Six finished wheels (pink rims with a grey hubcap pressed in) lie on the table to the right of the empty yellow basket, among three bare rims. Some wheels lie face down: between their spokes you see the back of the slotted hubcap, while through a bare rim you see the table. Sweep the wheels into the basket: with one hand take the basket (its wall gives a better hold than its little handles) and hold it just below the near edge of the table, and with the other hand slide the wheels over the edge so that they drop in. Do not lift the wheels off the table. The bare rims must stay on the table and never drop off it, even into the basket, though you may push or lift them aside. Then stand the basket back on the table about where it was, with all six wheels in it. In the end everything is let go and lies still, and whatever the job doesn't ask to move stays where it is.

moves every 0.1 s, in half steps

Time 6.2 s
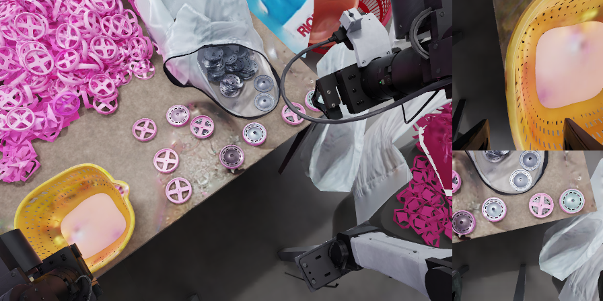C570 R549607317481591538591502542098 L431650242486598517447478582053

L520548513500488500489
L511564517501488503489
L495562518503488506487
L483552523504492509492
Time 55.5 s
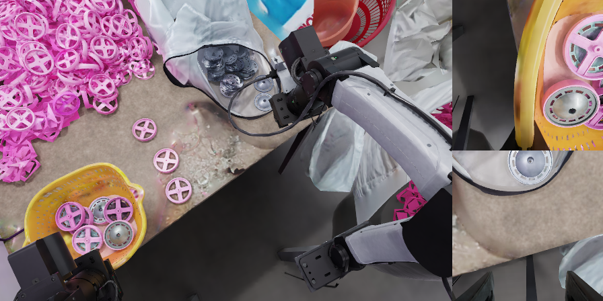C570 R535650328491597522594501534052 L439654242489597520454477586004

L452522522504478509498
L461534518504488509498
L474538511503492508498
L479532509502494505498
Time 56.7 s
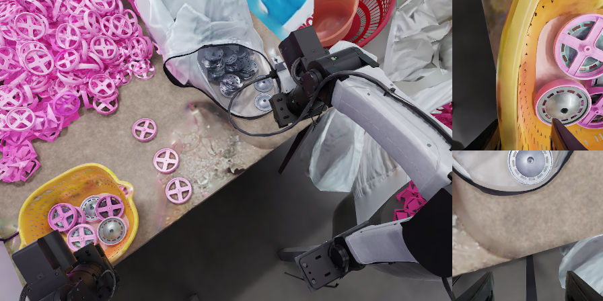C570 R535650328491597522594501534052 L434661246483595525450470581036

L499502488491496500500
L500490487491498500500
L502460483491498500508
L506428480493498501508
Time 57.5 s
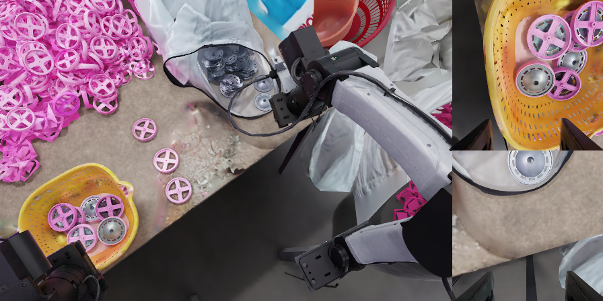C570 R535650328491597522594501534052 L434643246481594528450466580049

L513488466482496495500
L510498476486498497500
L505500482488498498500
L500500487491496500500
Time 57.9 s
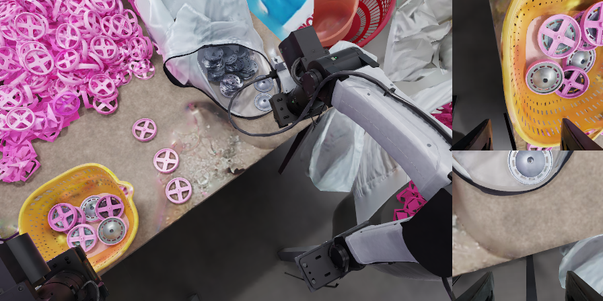C570 R535650328491597522594501534052 L435642243483595525449470581050

L499498488491496500500
L498498490493496501500
L498498490493496501500
L497498492493496501500
L497498492493496501500
L497498492493498501500
L497498492493498501500
L497498492493498501500
L497498492493498501500
L497498492493498501500
L499498493493498501500
L499498493493498501500
L499498493493498501500
L497498492493498501500
L497498492493496501500
L497498492493496501500
L497498492493498501500
L497498492493498501500
L497498492493498501500
L499498493493498501500
L499498493493498501500
L499498493493498501500
L497498492493498501500
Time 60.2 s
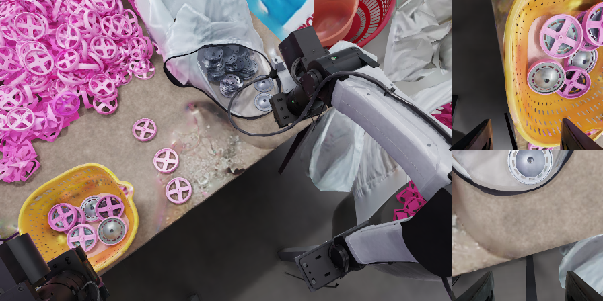C570 R535650328491597522594501534052 L436642243484596524449471581050

L497498492493496501500
L497500492493496501500
L497500494493498501500
L498500495494498499500
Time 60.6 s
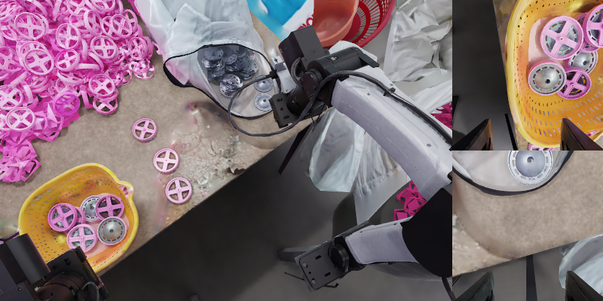C570 R535650328491597522594501534052 L435642243483596524449471581050

L498500495
L498502495
L498502495
L500502496
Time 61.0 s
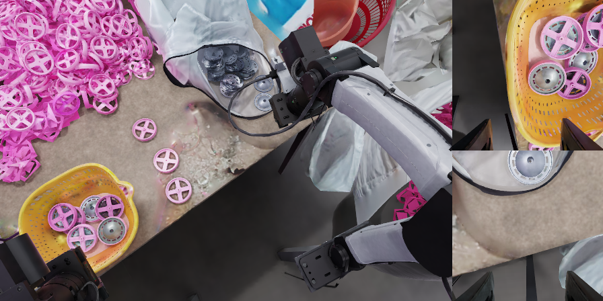C570 R535650328491597522594501534052 L435642242483596524449471581050

done
